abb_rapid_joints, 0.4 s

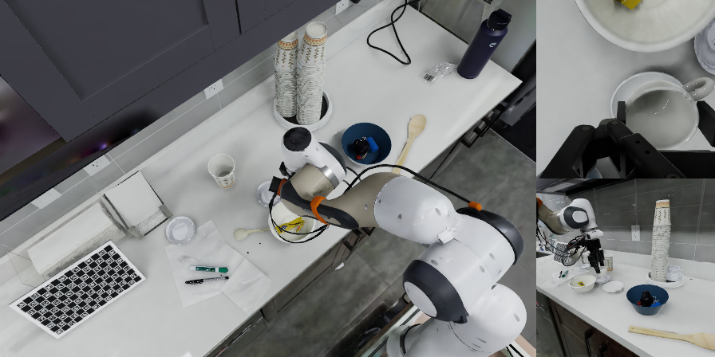R joints -1 8 -3 -122 -12 134 68, 572 -61 118, 4 -15 -99, 89 45 -3, 65. Camera 202 323 1241, 36 -25 -90, -63 -77 -5
MoveAbsJ [-0.7,8.3,-2.9,-122.2,-12.3,134.3,68.4], vmax, fine, tool0;
g_MoveTo 64.6;

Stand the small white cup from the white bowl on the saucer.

MoveAbsJ [-4.9,13.6,-3.6,-115.6,-3.1,132.3,62.8], vmax, fine, tool0;
g_MoveTo 24.4;
